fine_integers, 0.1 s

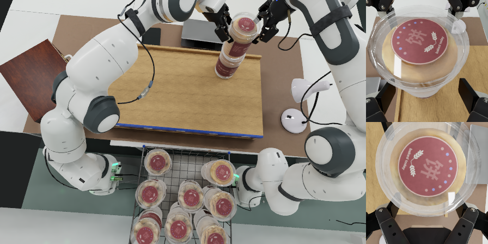R 561 -266 385, 0 35 -94, 100 1 0, 88. L 553 -176 389, -2 -69 -73, -100 0 2, 88. Camera 2 -1 970, 27 -2 -96, 8 -100 4
56132,-26562,38527,-20149,-20428,-3651,8759,55281,-17628,38880,17759,-17694,6880,8757

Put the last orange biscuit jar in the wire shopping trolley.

56147,-25384,39089,-20079,-20050,-3916,8780,56229,-19162,38862,17701,-17673,7146,8780
